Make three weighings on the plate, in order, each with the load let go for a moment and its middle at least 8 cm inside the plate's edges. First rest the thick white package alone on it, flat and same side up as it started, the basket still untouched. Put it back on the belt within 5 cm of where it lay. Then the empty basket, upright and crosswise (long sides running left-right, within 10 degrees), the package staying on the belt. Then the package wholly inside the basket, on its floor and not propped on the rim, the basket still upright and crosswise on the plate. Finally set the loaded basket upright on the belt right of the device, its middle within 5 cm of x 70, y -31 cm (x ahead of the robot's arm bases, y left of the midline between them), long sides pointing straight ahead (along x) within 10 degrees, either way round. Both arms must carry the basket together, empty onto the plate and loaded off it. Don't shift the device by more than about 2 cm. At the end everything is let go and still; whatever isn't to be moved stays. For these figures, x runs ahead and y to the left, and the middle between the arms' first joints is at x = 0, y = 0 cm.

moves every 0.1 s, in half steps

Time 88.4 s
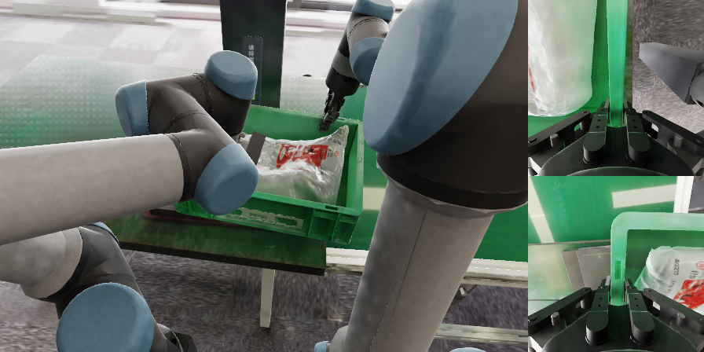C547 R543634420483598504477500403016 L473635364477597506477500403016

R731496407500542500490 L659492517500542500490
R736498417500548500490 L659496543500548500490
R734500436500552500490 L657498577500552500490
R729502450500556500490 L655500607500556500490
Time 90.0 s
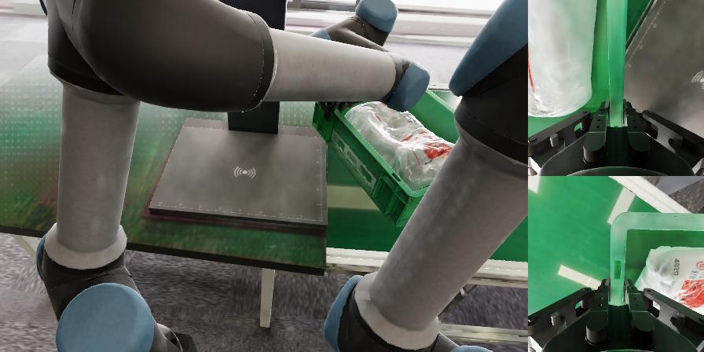C547 R633633406495599516406501465016 L547634433491597522406500465016

R573516508499570502490 L663516706500570500490
R562518511501570503490 L665518703500570500490
R550536515501568503490 L661536691500568500490
R539554517501564503490 L657554679500566500490
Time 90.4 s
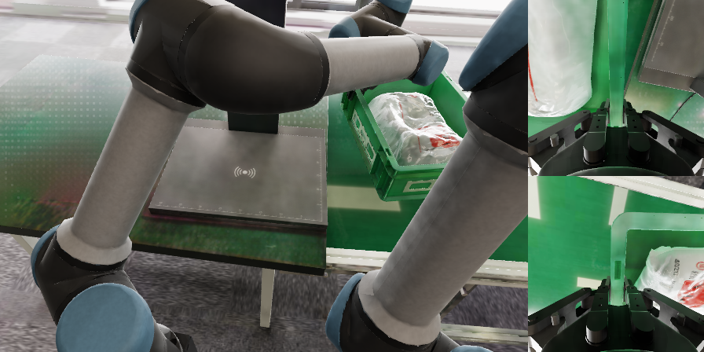C547 R641635407499598518400500493016 L566635458498597524400500493016

R527590517499554502490 L632590647500554500490
R518618516499544502490 L609620616500544500490
R510644511499530502490 L574646577500530500490
R503660507499520502490 L546662548500518500490
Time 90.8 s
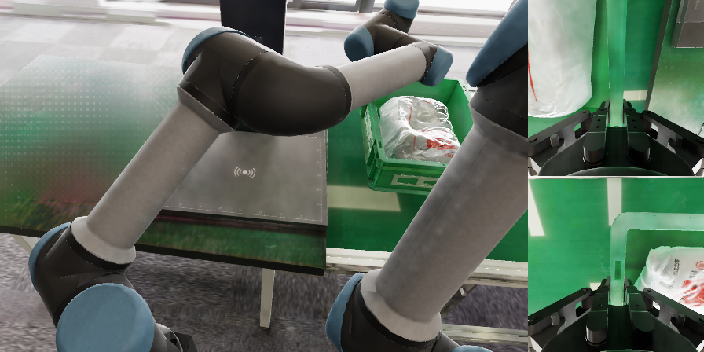C547 R645646409503598518401500513016 L581646473503597524401500513016

R498662503499510502490 L523662527500510500490
R496660500 L510660514
R494632499 L503634507
R492608497 L499610502
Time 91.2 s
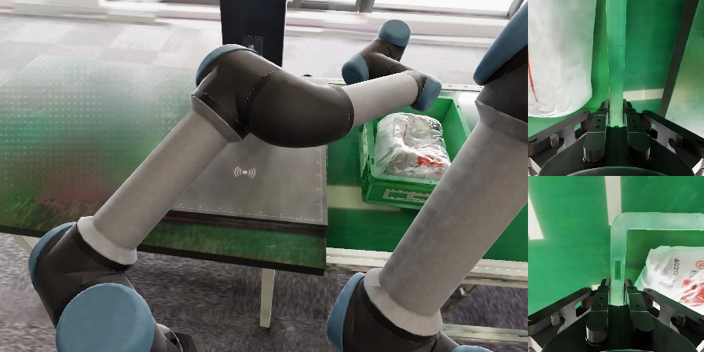C547 R645662410503598518401500516016 L583662476504597524401500516016

R490580496 L496582500
R490560496 L497562498
R490544496499500502535 L497544498499500502534
R490532496499500502535 L497532498499500502534
